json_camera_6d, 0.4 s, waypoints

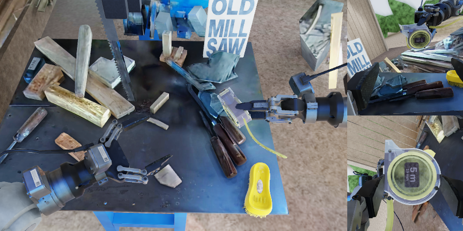R 143 -9 622, -97 2 23, 23 23 95, 65. L -28 42 585, 86 -42 29, 49 81 -31, 87. Camera 710, 0 -59 -81
{"right": {"position": [0.143, -0.009, 0.622], "rotation": [0.033, -0.973, 0.230, 0.229, 0.231, 0.946], "gripper": 0.065}, "left": {"position": [-0.028, 0.042, 0.585], "rotation": [0.106, -0.407, -0.907, 0.495, 0.813, -0.307], "gripper": 0.087}}

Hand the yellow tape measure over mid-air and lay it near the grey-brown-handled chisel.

{"right": {"position": [0.119, 0.012, 0.598], "rotation": [0.082, -0.946, 0.315, 0.083, 0.321, 0.943], "gripper": 0.024}, "left": {"position": [0.017, 0.055, 0.561], "rotation": [0.041, -0.337, -0.940, 0.444, 0.850, -0.285], "gripper": 0.096}}
